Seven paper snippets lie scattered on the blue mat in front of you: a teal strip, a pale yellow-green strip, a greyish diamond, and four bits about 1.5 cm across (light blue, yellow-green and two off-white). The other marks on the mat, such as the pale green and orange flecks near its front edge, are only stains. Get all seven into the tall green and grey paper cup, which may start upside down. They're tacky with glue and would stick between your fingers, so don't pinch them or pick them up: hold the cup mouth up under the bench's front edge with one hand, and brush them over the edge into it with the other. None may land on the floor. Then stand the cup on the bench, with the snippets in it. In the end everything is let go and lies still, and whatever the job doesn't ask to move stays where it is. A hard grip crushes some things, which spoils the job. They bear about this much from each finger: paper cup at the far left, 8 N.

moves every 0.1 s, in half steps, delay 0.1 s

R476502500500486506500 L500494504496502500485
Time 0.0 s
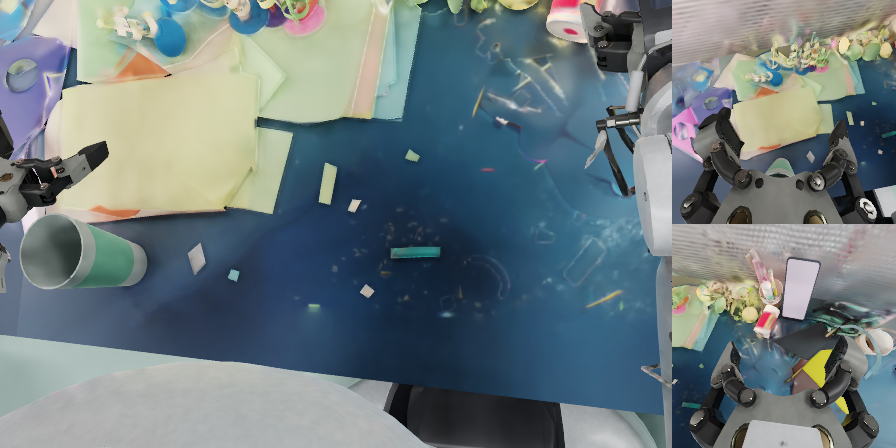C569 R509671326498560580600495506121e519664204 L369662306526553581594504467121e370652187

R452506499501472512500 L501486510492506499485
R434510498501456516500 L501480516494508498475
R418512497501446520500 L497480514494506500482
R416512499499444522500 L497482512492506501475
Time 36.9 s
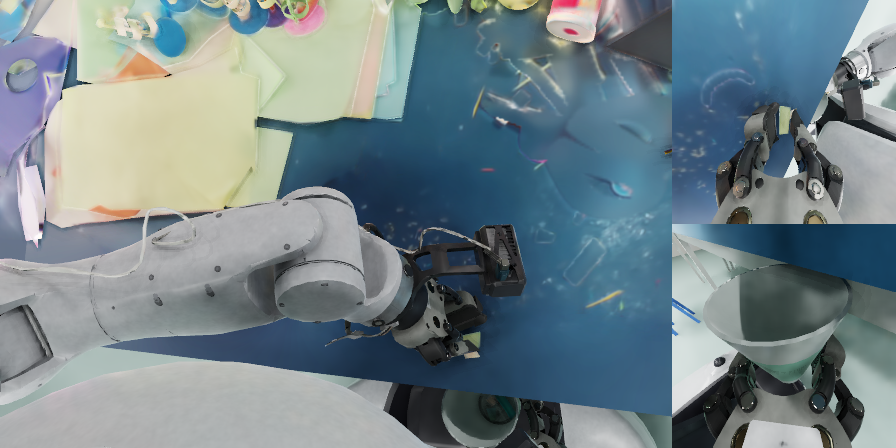C569 R457746234439523576579506562080e536659199 L466710249541587474517465408015e366647253

L512498429
L510498443
L507498457
L505498478
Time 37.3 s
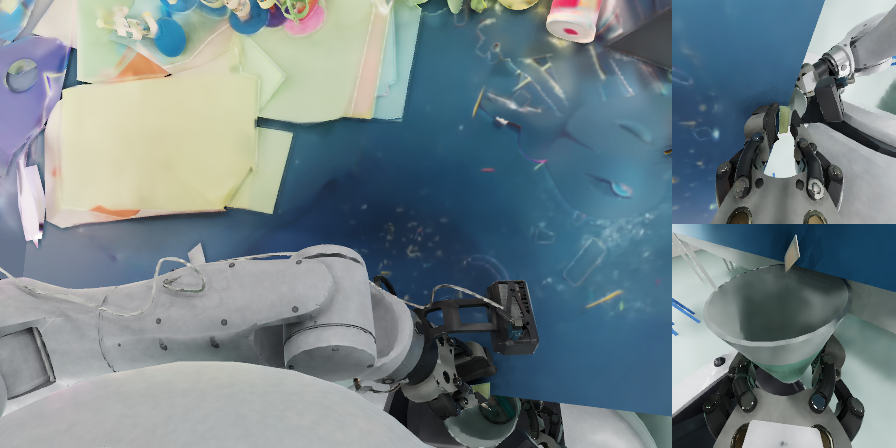C569 R457746234439523576579506562080e536659199 L468710237541587473516464408015e366650249

L503498490
L502492500
L500484504
L473472520500484500500
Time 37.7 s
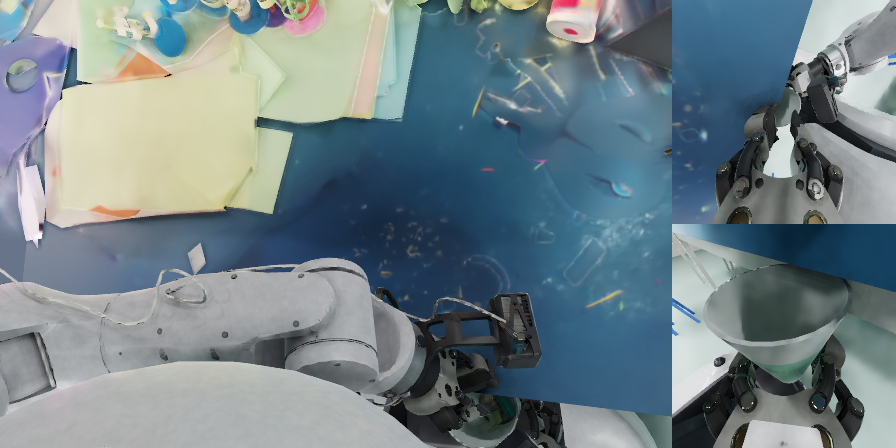C569 R457746234439523576579506562080e536659199 L468709234541587472515464408015e365649248

L444464536502470500500e427472491
L419476543500462500500e402464472
L409488546500460500500
L401498548500458502500
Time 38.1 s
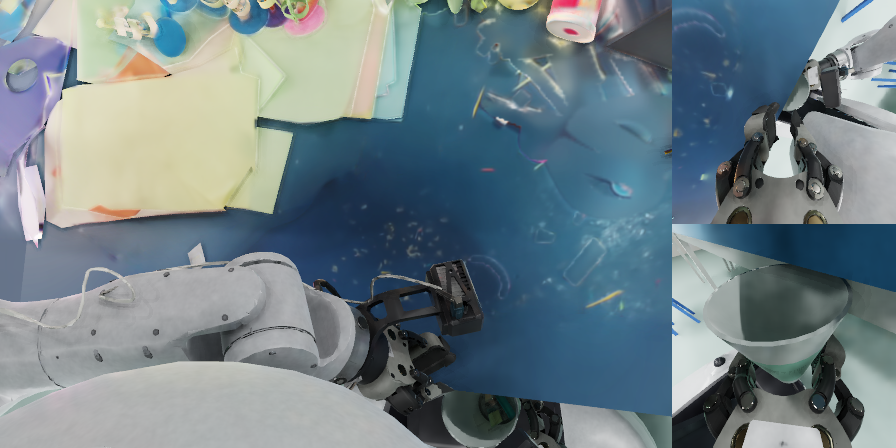C569 R457746234439523576579506562080e536659199 L457704242546587482535464413015e352644245

L401500548500458502500
L401500550500456502500
L401500548500456500500
L401500548500458500500e438436444
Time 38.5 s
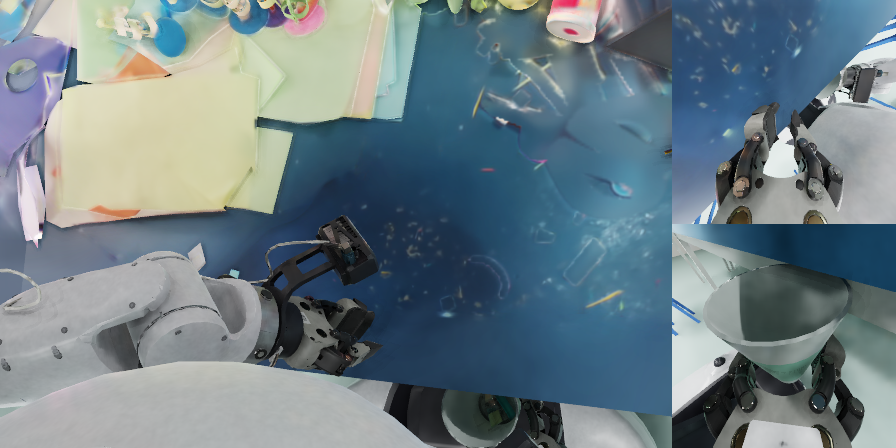C569 R457746234439523576579506562080e536659199 L438703252550587497560464428015e334633234

L397502549498458502500e447434449
L399500548498458502500
L399500548500458504500
L399500548500458504500
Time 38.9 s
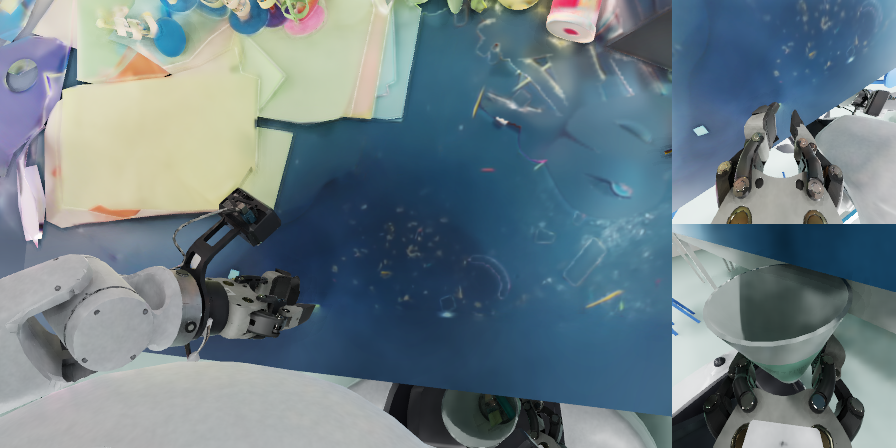C569 R457746234439523576579506562080e536659199 L418703263548587512579463450015e323619225

L399502546500458502500
L399504548500460502500
L403502544500462502500
L436520530500476502500
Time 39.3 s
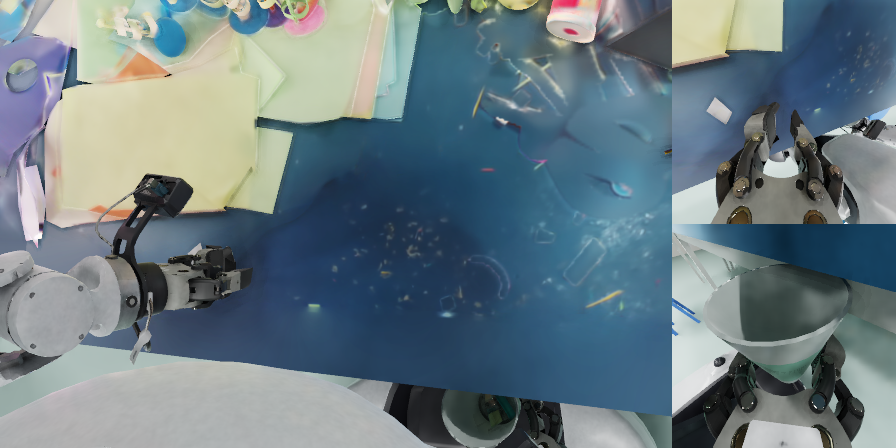C569 R457746234439523576579506562080e536659199 L399704273543587526590463476015e318607223

L469540512500490504500
L492532504
L498518500
L500508502
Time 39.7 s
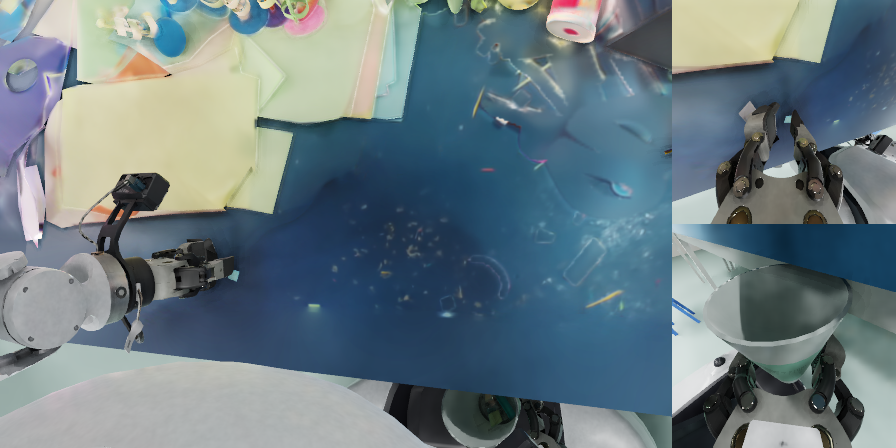C569 R457746234439523576579506562080e536659199 L392709276539587529592464484015e318606222

L502504500
L500502502
L500504502
Le501508492
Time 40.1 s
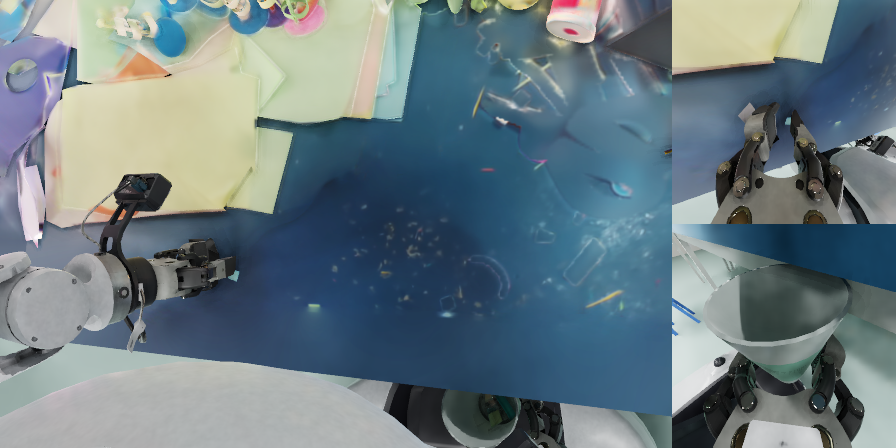C569 R457746234439523576579506562080e536659199 L393710276539587530592464483015e319607222

hold
L496504498
L496504498
L496504498
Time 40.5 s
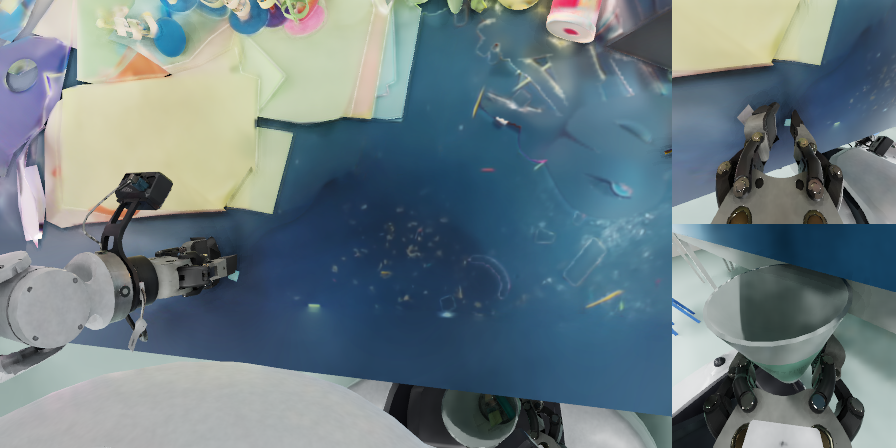C569 R457746234439523576579506562080e536659199 L393710276539587530592464483015e319609221

L496502498
L496504498
L496504498
L496500498
L496498498
L516498493
L536498492
L553498489
L558498490
L558498490
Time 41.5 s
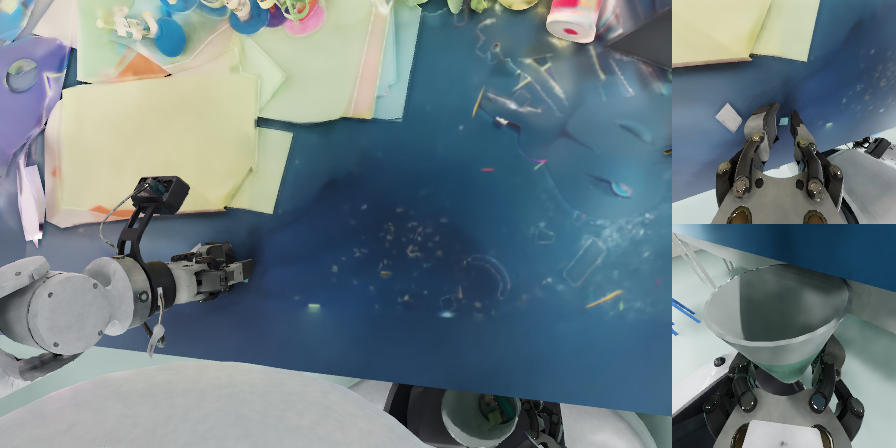C569 R457746234439523576579506562080e536659199 L400710275538587530592465484015e320613221

L558498490
L558498490
L558498490
L556498491
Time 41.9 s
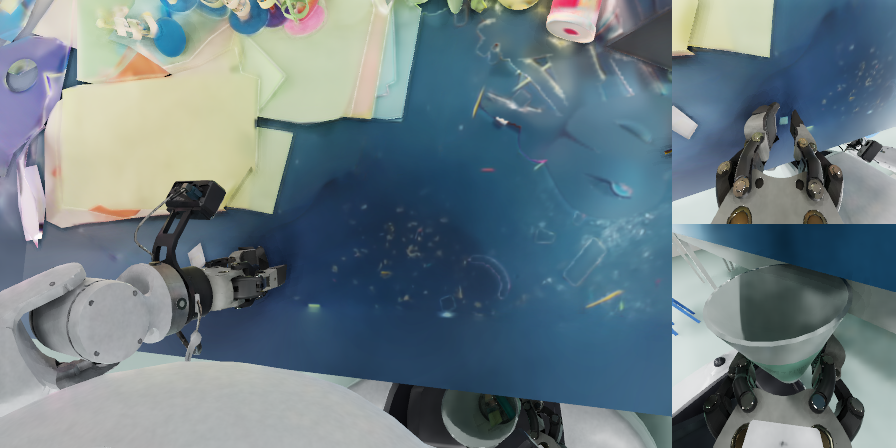C569 R457746234439523576579506562080e536659199 L411710273538587530592465484015e324622221

L556498491
L556498491
L558498490e532546494
L556498491e534546494
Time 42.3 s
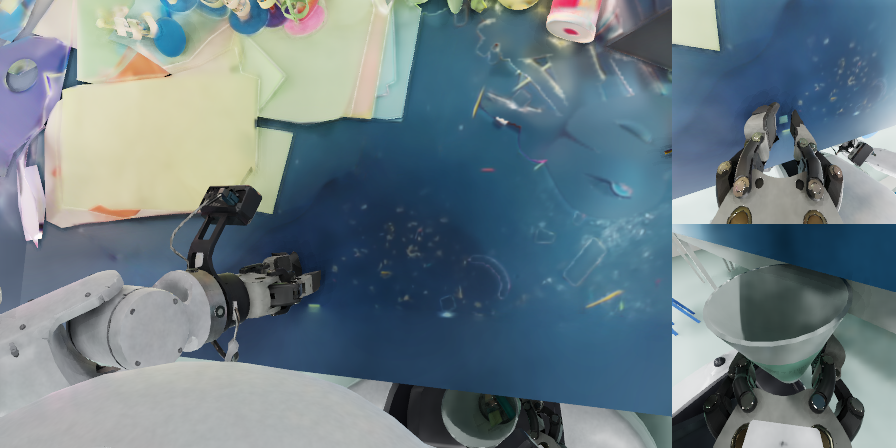C569 R457746234439523576579506562080e536659199 L421710271538587530592465484015e329630221

L556498491
L556498491500506498500
L556498492500512498500
L554498493500518500500
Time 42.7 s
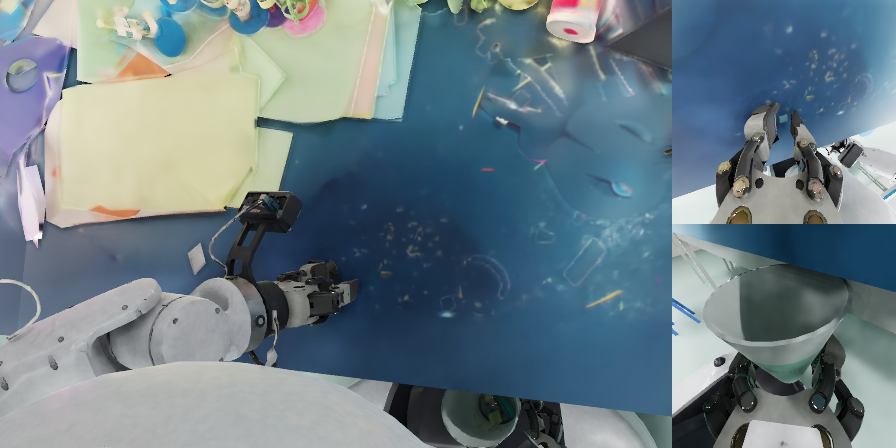C569 R457746234439523576579506562080e536659199 L433710268540587528591464481015e336638222

L555498489500526500500e532526526
L553498485500530500500e530524526
L551498483500530500500
L551498481502532500500
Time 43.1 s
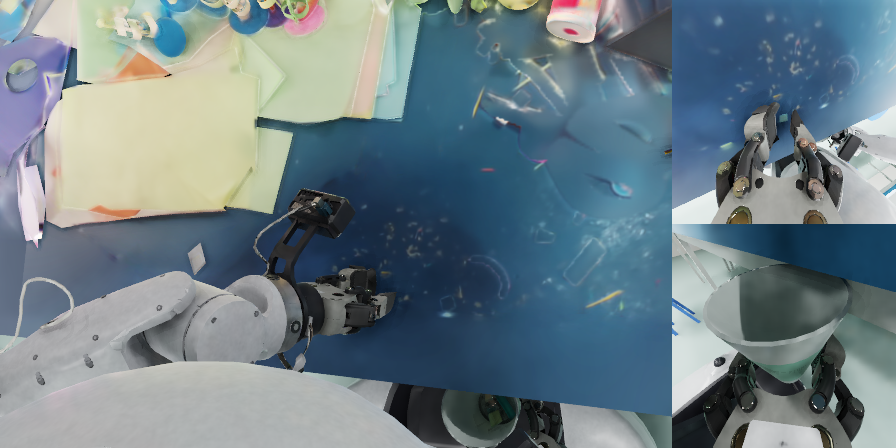C569 R457746234439523576579506562080e536659199 L444710264545587519586464464015e342643228

L551498479502534500500
L549498475500534500500
L544498473502534500500
L544498467502536500500e534514526
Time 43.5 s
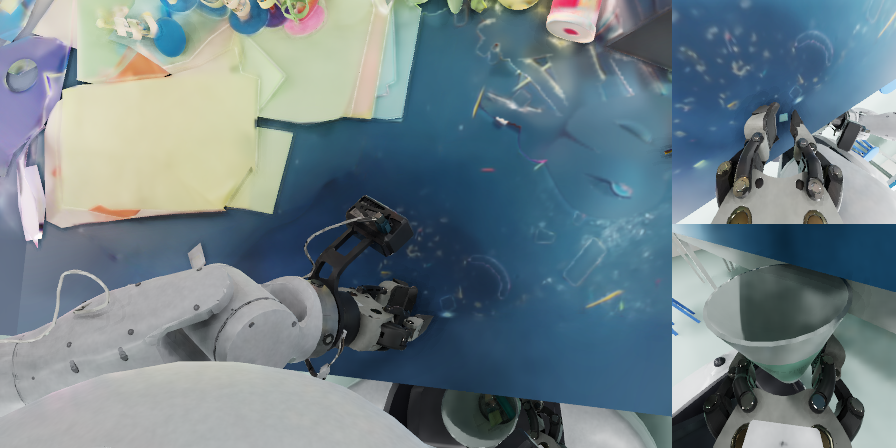C569 R457746234439523576579506562080e536659199 L454710258548587508575464444015e348646235

L544498461500538500500e536514524
L543498457500538498500
L539498455502538500500
L535500450502536500500
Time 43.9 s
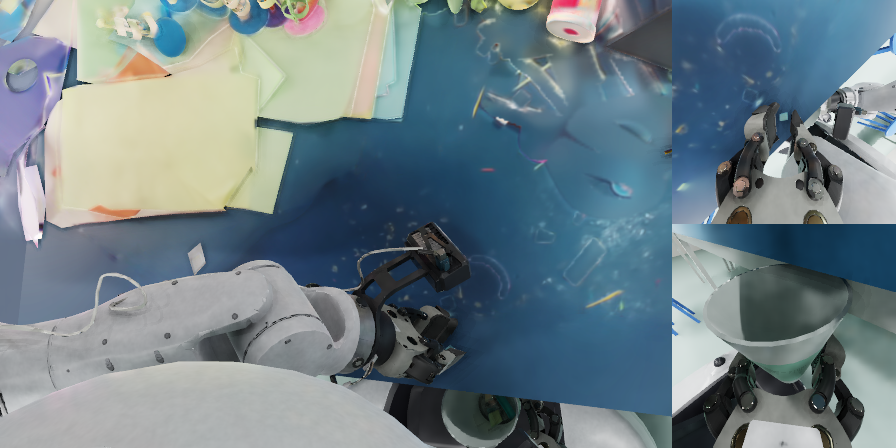C569 R457746234439523576579506562080e536659199 L462710248549587494556464425015e355649240

L535498446500534500500
L523500456500522500500
L518498469502512500500
L509500483
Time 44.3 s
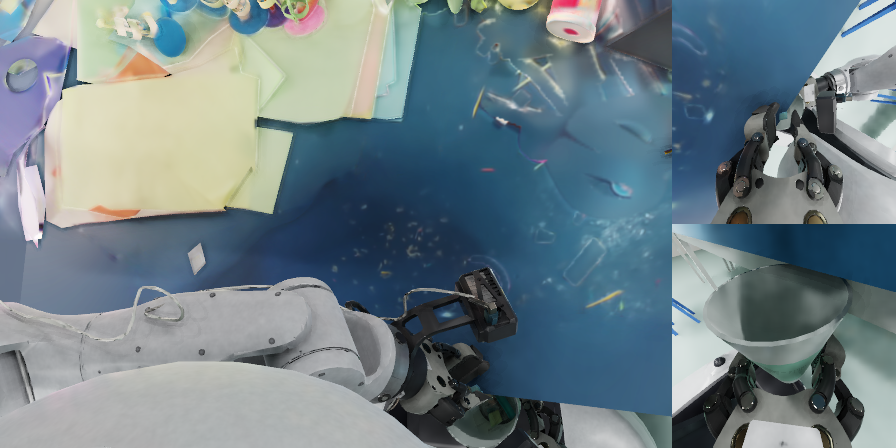C569 R457746234439523576579506562080e536659199 L468710237547587485540464416015e361650244

L506498494
L498492504
L498486506
L469474522500490500500
